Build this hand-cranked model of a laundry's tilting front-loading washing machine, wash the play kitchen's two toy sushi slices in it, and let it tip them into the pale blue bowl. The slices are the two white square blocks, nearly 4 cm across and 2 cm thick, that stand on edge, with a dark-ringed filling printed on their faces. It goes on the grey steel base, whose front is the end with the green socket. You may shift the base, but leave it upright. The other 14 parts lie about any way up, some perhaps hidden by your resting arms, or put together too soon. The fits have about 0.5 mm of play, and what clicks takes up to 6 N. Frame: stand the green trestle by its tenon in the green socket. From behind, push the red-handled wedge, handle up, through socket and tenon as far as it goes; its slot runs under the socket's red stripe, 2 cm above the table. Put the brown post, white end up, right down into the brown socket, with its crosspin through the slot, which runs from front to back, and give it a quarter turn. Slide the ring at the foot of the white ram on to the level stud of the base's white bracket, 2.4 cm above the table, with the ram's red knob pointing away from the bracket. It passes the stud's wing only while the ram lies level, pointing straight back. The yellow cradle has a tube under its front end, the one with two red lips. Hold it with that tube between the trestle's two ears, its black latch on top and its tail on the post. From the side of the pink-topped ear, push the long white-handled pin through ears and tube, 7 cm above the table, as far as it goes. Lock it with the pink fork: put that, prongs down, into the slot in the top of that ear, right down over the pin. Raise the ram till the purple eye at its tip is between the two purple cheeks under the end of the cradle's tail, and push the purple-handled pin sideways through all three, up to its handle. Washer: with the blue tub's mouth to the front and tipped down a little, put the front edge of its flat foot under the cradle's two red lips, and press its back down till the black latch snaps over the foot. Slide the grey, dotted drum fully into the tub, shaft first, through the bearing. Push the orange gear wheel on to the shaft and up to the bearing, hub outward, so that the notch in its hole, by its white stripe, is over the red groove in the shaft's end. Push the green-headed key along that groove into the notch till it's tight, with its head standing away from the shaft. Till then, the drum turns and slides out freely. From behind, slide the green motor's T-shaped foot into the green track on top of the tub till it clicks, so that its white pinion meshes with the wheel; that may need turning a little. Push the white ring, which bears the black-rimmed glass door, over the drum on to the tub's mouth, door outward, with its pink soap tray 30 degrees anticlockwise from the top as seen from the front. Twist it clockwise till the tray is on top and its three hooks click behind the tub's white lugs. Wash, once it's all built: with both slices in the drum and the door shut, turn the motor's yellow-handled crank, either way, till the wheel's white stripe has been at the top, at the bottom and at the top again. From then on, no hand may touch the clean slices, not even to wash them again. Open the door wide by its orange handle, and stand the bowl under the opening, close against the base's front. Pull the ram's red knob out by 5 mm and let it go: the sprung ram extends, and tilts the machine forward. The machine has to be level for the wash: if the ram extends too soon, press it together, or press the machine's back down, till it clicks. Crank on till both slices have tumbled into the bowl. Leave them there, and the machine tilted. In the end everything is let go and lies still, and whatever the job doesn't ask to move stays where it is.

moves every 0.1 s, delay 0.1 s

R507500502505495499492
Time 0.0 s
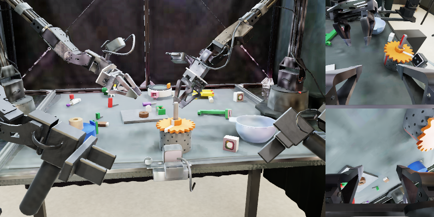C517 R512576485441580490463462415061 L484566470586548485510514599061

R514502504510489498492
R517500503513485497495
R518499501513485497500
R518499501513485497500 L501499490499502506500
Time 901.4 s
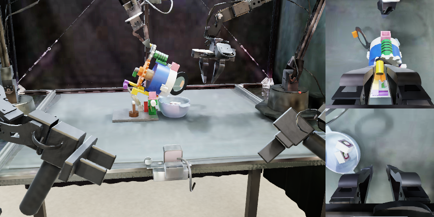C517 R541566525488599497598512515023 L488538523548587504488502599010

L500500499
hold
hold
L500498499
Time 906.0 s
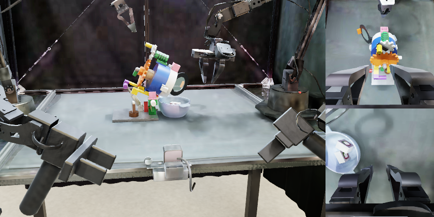C517 R541566525488599497598512515023 L477524522549587505488502599034

hold
hold
hold
hold
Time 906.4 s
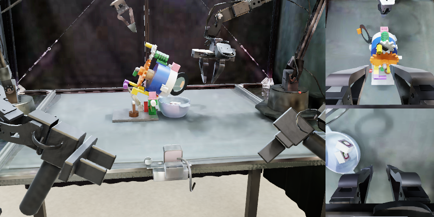C517 R541566525488599497598512515023 L477524522549587505488502599034

hold
hold
hold
hold
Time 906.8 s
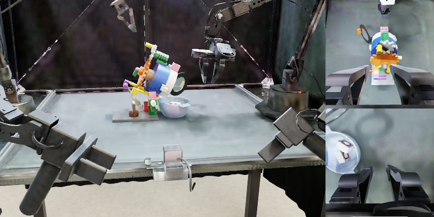C517 R541566525488599497598512515023 L477524522549587505488502599034

hold
hold
hold
hold
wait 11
done
